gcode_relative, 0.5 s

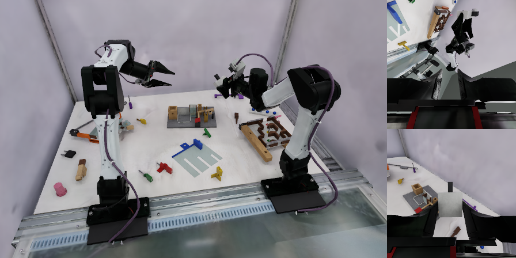R 444 -164 209, 86 52 1, 50 -82 27, 60. L 356 85 301, -3 -90 -43, 62 -36 70, 40. Camera -472 137 727, 76 -14 -63, -17 -98 0

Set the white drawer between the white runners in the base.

T1 G91 G1 X-28.0 Y40.4 Z19.9 A-2.8 B-7.8 C9.9 S19.4
T2 G91 G1 X-0.1 Y0.0 Z0.0 A0.1 B-0.2 C-0.2 S39.3
